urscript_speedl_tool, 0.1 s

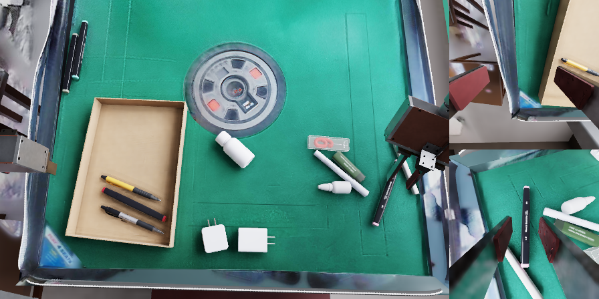R 342 712 112, -27 77 -58, -91 0 41, 33. L -395 653 125, -1 100 0, 100 1 -3, 84. Camera 763, -2 97 24, 100 2 0

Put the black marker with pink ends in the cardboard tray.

speedl(in_tool([-0.053, -0.010, 0.054, -0.02, 0.01, 0.02]), a=5) # right
rq_move(156) # right
speedl(in_tool([0.000, 0.000, 0.000, 0.00, 0.00, 0.00]), a=5) # left
rq_move(0) # left
